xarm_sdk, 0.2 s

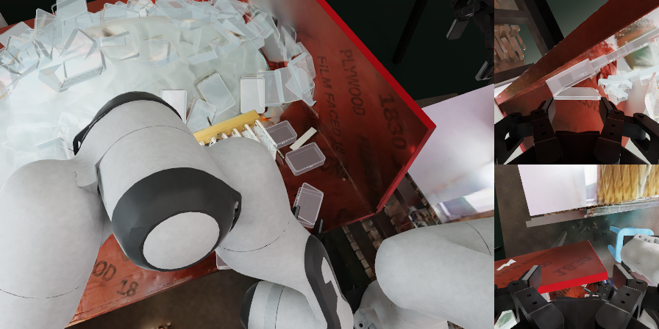R 287 -416 431, -1 0 -100, -100 -1 1, 85. L 222 -181 48, 87 -47 -15, 49 75 44, 53. Camera -111 29 900, 50 -11 -86, -22 -98 0
right.set_servo_cartesian([286.6, -415.5, 431.1, 179.4, 0.3, -89.7])
right.set_gripper_position(849)
left.set_servo_cartesian([222.2, -180.8, 48.1, 109.0, 62.3, 78.3])
left.set_gripper_position(529)

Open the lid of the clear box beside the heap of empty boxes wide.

right.set_servo_cartesian([286.5, -415.7, 431.1, 179.4, 0.3, -89.7])
left.set_servo_cartesian([221.0, -188.1, 60.4, 105.0, 48.5, 73.6])
left.set_gripper_position(128)
